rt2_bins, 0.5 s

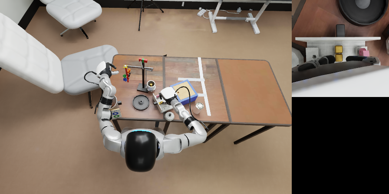R 370 -122 45, 2 33 -94, 90 40 15, 21, tips -19 118 168, -20 150 172, -20 111 95, -39 113 88, -57 125 83. L 495 195 228, 47 -61 -64, 81 58 5, 21, tips 5 118 168, 5 151 171, 13 112 98, 34 115 95, 53 125 92. Camera -173 -20 1067, 49 1 -87, 4 -100 0

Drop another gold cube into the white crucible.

0 127 127 112 133 129 131 185 128 128 128 128 128 128 128 128 128 128 128 128 128 128 128 128 128 128 128 128 128 192 128 128 128 128 128 128 128 128 128 128 128 128 128 128 128
